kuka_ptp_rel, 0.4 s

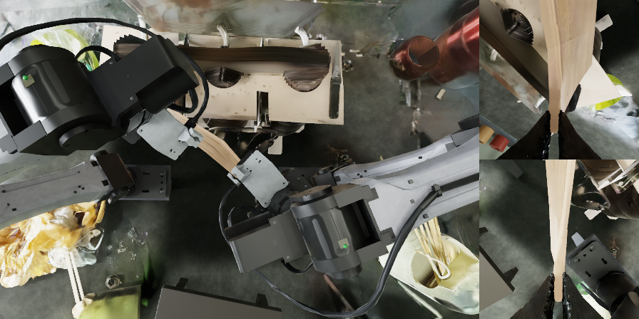R joints 112 57 54 -83 12 64, -22 -88 602, 16 13 -98, 73 -69 3, 9. L joints -58 58 66 -84 -18 75, 138 117 659, 38 -1 -92, -70 65 -29, 9. Camera -9 -17 1144, 9 -3 -100, 1 -100 3

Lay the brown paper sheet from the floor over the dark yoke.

R: PTP_REL {A1 -26.06, A2 -3.69, A3 1.35, A4 -0.16, A5 -2.84, A6 -33.63}
R: GRIP(0.0)
L: PTP_REL {A1 8.42, A2 2.82, A3 2.83, A4 2.07, A5 0.41, A6 2.19}
L: GRIP(0.0)
